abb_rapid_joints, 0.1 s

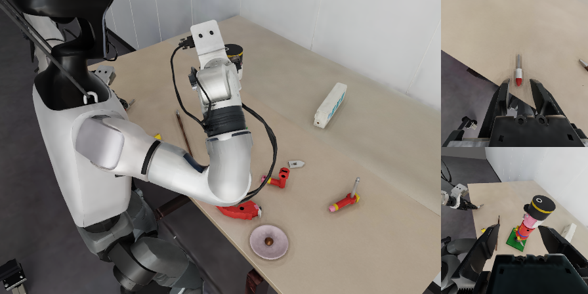R joints -63 -64 4 -32 85 69 14, 263 -22 261, 39 79 -47, 92 -34 18, 69. L joints 11 108 -75 -51 -85 -61 48, 135 301 31, 59 36 -72, 58 -81 7, 34. Camera -66 -547 624, 40 61 -69, 83 -56 0
T_ROB_R: MoveAbsJ [-63.4,-64.1,4.3,-32.0,84.8,68.8,13.6], vmax, fine, tool0;
T_ROB_R: g_MoveTo 69.2;
T_ROB_L: MoveAbsJ [11.3,108.1,-74.6,-51.4,-84.8,-60.8,48.1], vmax, fine, tool0;
T_ROB_L: g_MoveTo 34.2;

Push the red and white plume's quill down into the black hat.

T_ROB_R: g_MoveTo 68.4;
T_ROB_L: MoveAbsJ [9.2,106.0,-72.8,-47.9,-88.6,-58.1,45.9], vmax, fine, tool0;
T_ROB_L: g_MoveTo 34.4;
